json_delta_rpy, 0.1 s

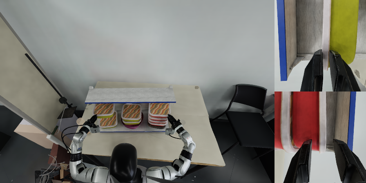R 350 -261 257, 86 52 1, -5 5 100, 29. L 347 251 253, 93 -35 -13, -14 0 -99, 9. Camera -78 -62 1016, 65 3 -76, 2 -100 -1

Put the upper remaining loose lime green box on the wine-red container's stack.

{"left": {"grip": 0.00}}
